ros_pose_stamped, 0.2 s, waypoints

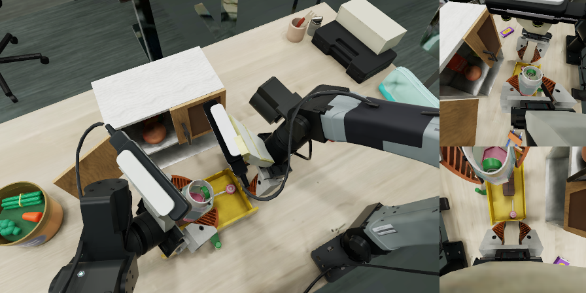R 239 -102 64, 5 46 -89, 100 -10 0, 43. L 223 27 127, 24 -76 -61, -97 -25 -8, 63. Camera 66 58 659, 41 -21 -89, -46 -89 0
right_pose: {position: {x: 0.2392, y: -0.1016, z: 0.0644}, orientation: {x: -0.719, y: -0.653, z: -0.176, w: 0.158}}
right_gripper: {position: 0.0427}
left_pose: {position: {x: 0.2233, y: 0.0273, z: 0.1273}, orientation: {x: 0.698, y: -0.564, z: 0.369, w: 0.243}}
left_gripper: {position: 0.0631}

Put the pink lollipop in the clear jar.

right_pose: {position: {x: 0.2402, y: -0.0932, z: 0.0654}, orientation: {x: -0.708, y: -0.664, z: -0.177, w: 0.161}}
right_gripper: {position: 0.0440}
left_pose: {position: {x: 0.2231, y: 0.0272, z: 0.1274}, orientation: {x: 0.698, y: -0.564, z: 0.369, w: 0.244}}
left_gripper: {position: 0.0477}
